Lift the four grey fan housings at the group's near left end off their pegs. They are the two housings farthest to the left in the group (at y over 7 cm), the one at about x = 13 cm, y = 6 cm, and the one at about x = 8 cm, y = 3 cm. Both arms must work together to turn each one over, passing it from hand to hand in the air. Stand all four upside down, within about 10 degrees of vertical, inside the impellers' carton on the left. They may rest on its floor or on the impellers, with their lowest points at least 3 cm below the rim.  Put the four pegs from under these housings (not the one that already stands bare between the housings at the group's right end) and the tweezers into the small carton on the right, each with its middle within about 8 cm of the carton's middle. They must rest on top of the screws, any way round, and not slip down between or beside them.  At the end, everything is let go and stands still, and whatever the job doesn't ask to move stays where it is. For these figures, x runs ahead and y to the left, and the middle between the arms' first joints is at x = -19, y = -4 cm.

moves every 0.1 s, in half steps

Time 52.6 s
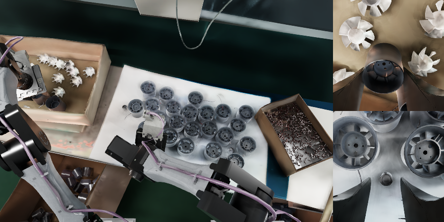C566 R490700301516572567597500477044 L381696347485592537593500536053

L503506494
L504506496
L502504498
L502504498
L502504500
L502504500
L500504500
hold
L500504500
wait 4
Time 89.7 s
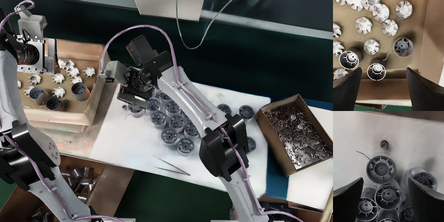C566 R473680337442581508512500599068 L407659352506582557599500489066

R491508485496494500500
R491510485496494500500
R491508487
R493508489
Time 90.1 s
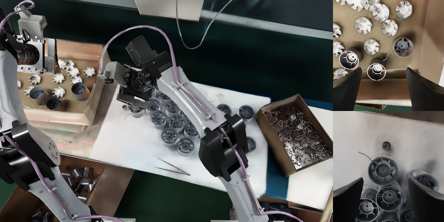C566 R472681336441581506510501599068 L407659352506582557599500489066

R495506490
R498502496
hold
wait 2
R504524496498502498500
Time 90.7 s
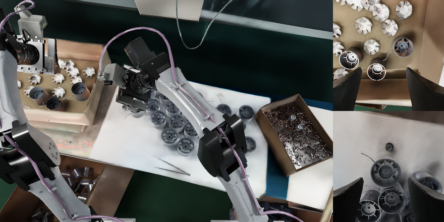C566 R472682335441581505510501600068 L407659352506582557599500489066

R505550492496500496500
R509564487494500497500
R507558489
R503544494
